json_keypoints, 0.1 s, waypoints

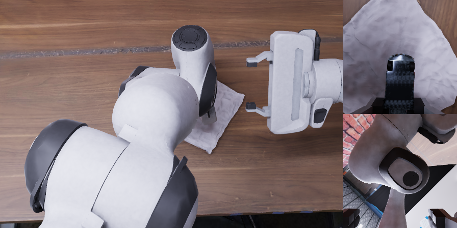R 479 -133 298, -1 100 0, -71 -1 -70, 76. L 591 -58 51, 6 -15 -99, 98 18 3, 28. Camera 81 42 1048, 42 -2 -91, -5 -100 0
{"right": {"points": [479.5, -253.5, 298.8, 512.7, -133.1, 332.2, 444.6, -133.8, 264.6]}, "left": {"points": [583.4, -40.5, 169.4, 614.4, -53.6, 51.7, 566.8, -62.2, 50.1]}}

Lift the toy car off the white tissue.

{"right": {"points": [479.8, -252.9, 298.1, 513.5, -132.5, 332.5, 444.4, -133.2, 263.0]}, "left": {"points": [553.9, 0.3, 235.4, 590.4, -36.4, 125.0, 547.7, -40.3, 120.6]}}
